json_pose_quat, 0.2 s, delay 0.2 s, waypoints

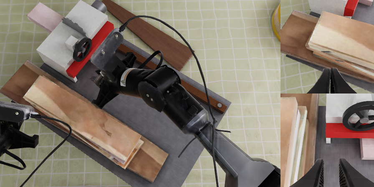R 393 113 242, 38 62 -68, 85 -52 0, 14. L 285 279 260, 68 -12 -73, -21 -98 -3, 0. Camera 88 11 934, 36 0 -93, 0 -100 0
{"right": {"position": [0.393, 0.113, 0.242], "rotation": [0.194, -0.800, -0.448, -0.348], "gripper": 0.014}, "left": {"position": [0.285, 0.279, 0.260], "rotation": [0.025, 0.923, -0.101, 0.369], "gripper": 0.000}}

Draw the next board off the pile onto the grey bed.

{"right": {"position": [0.343, 0.138, 0.248], "rotation": [0.209, -0.791, -0.447, -0.362]}, "left": {"position": [0.257, 0.286, 0.247], "rotation": [0.040, 0.933, -0.107, 0.341]}}
